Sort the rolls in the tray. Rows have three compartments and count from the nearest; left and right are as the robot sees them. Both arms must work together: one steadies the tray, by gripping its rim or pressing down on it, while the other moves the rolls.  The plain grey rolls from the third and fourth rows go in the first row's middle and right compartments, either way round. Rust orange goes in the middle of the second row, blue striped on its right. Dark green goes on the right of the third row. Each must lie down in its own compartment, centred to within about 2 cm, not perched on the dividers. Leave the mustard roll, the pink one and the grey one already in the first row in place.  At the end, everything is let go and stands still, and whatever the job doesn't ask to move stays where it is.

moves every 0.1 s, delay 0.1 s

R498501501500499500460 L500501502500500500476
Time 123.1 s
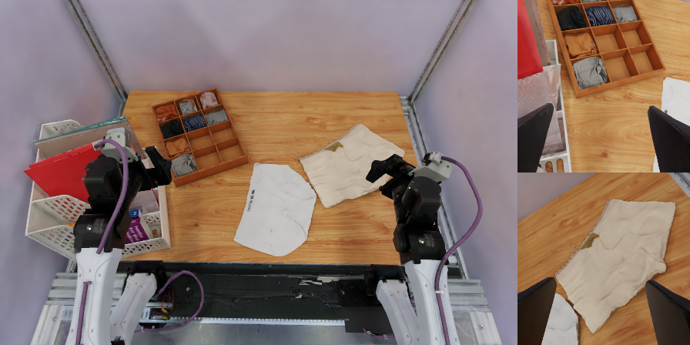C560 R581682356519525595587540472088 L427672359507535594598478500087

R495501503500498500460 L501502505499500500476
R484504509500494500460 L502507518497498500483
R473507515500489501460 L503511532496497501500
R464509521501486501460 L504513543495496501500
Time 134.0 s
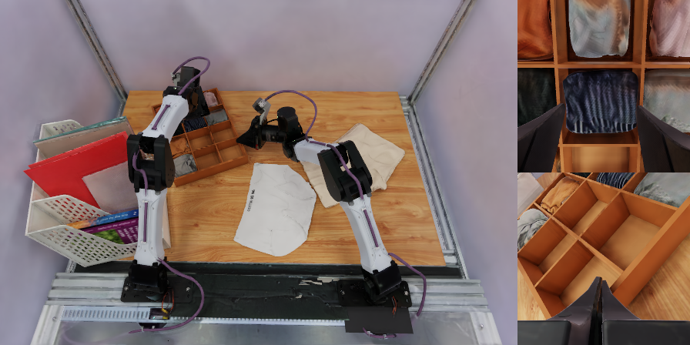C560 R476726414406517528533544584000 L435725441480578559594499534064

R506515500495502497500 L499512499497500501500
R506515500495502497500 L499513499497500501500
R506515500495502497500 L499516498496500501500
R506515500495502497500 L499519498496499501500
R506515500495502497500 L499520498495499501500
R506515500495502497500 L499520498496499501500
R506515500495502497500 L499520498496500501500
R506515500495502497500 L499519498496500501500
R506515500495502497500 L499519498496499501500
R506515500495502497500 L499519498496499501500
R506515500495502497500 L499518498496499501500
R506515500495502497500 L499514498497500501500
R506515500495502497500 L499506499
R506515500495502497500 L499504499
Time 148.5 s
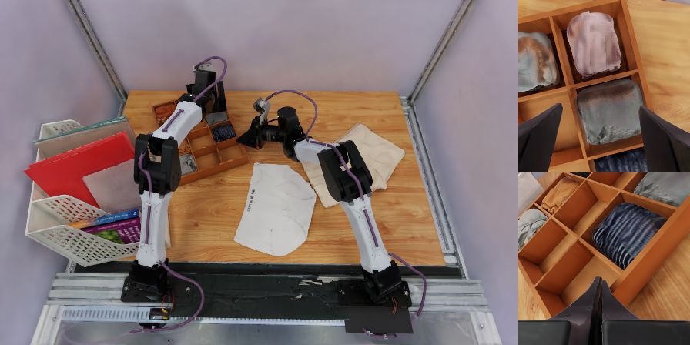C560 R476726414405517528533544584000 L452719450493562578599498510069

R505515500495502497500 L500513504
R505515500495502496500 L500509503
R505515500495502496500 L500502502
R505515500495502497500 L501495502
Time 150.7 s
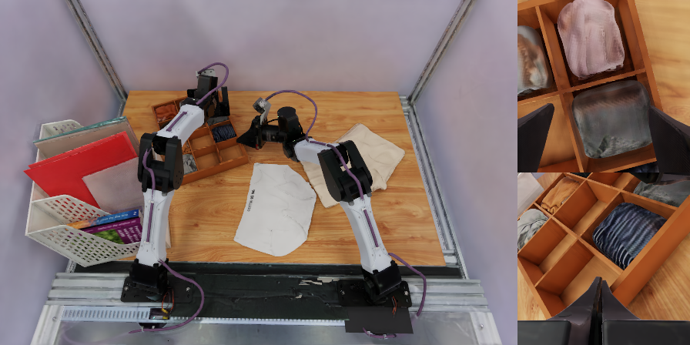C560 R476726414405517528533544584000 L452728451493564576600500509086

R505515500495502496500 L499519498496500501500
R505515500495502496500 L499520498496500501500
R505515500495502496500 L499521500496500501500
R505515500495502497500 L498522501495500501500
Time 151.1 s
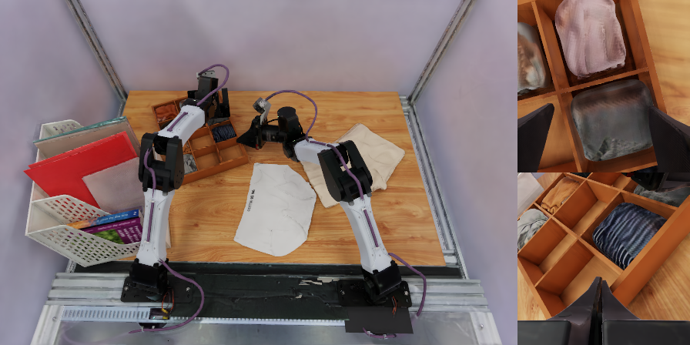C560 R476726414405517528533544584000 L452729451493565576600500509086

R505515500495502497500 L498520501496500501500
R505515500495502496500 L497521498495500501500
R505515500495502496500 L497521494494500501500
R505515500495502496500 L497521494494500501500
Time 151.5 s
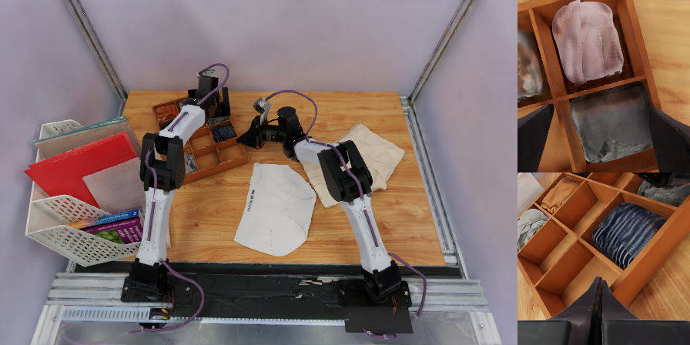C560 R476726414405517528533544584000 L452729452494564576600500508086

R505515500495502497500 L497520494494499501500
R505515500495502496500 L497520494494499502500
R505515500495502496500 L497519494495499502500
R505515500495502496500 L497518494495500501500
R505515500495502496500 L498517494496500501500
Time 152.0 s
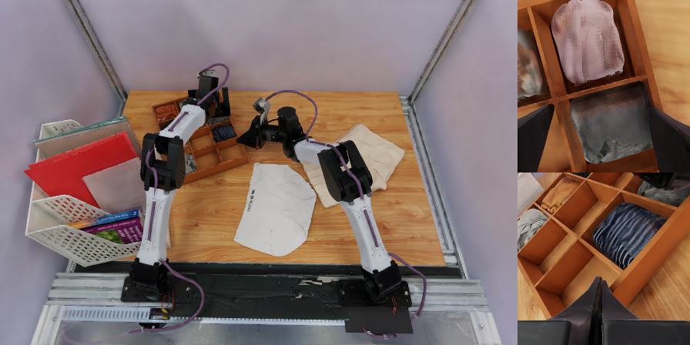C560 R476726414405517528533544584000 L452730452494565576600500509086

R505515500495502496500 L498516494496500501500
R505515500495502496500 L498516494496500501500
R505515500495502496500 L498515494496500501500
R505515500495502496500 L498515494496500501500
R505515500495502496500 L498514495496500501500
R505515500495502496500 L498514495496500501500
R505515500495502496500 L498514495496500501500
R505515500495502496500 L498514495496500501500
R505515500495502496500 L498514495496500501500
R505515500495502497500 L498514494496500502500
R505515500495502496500 L498514495496500502500
R505515500495502496500 L498514494496500502500
R505515500495502496500 L498514494496500502500
R505515500495502496500 L498514494496500502500
R505515500495502497500 L498508493497500501500
R505515500495502496500 L499501491498500501500
R505515500495502496500 L495500490
R505515500495502496500 L492500489499500501500
R505515500495502496500 L492493489499500501500
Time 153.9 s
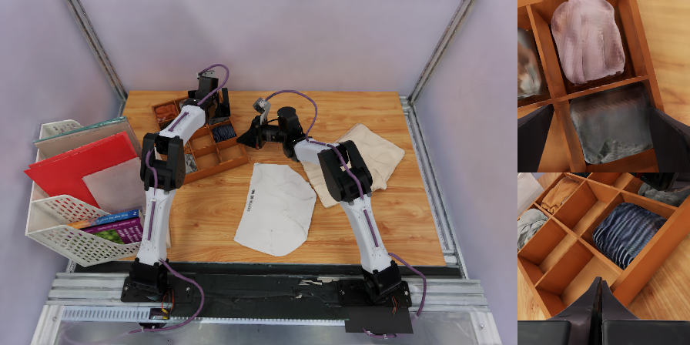C560 R476726414405517528533544584000 L452730453494565576600499509086

R505515500495502496500 L491487489500500501500
R505515500495502496500 L498478492500500501500
R505515500495502497500 L504469495502500501500
R505515500495502496500 L509464497
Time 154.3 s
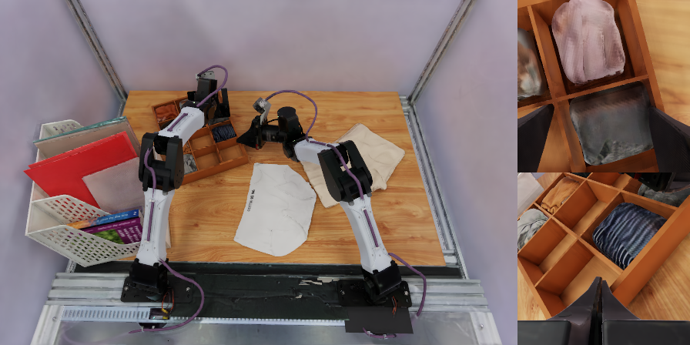C560 R476726414405517528533544584000 L452730452495563577600497509086

R505515500495502496500 L513458498503500501500
R505515500495502496500 L510459500504499500500
R505515500495502496500 L511460502506500500500
R505515500495502496500 L509464503507500499500
